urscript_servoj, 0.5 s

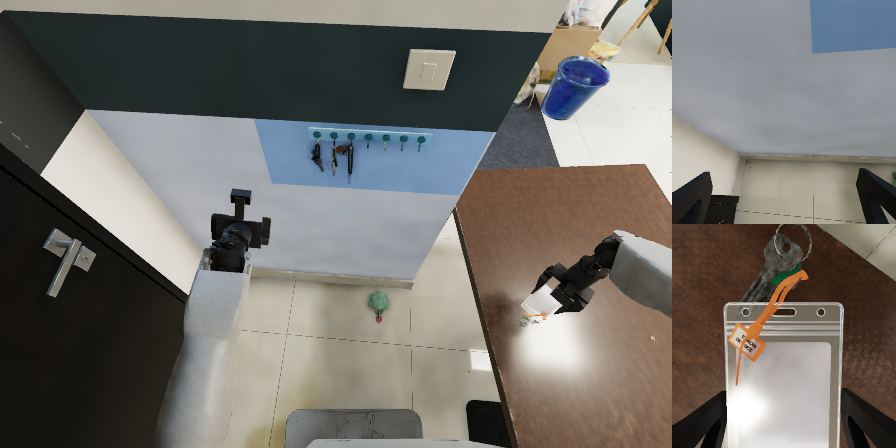R joints -25 -56 57 59 19 45 61, 424 -493 79, -25 32 -91, 79 61 -1, 67. L joints -6 10 -1 -96 -1 40 0, 595 292 214, 78 9 -62, -2 -98 -17, 89. Torso joints -100. Base. Camera 161 58 941, 50 0 -86, 0 -100 -1
servoj([-0.4355, -0.9854, 0.9960, 1.0349, 0.3309, 0.7842, 1.0564]) # right
rq_move(66) # right
servoj([-0.1024, 0.1660, -0.0131, -1.6826, -0.0104, 0.6897, -0.0075]) # left
rq_move(3) # left
set_torso([-0.100])
set_base([0.000, 0.000, 0.0000])

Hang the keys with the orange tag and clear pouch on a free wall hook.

servoj([-0.4364, -0.9854, 0.9960, 1.0352, 0.3309, 0.7842, 1.0564]) # right
rq_move(82) # right
set_base([0.018, 0.004, 0.0300])
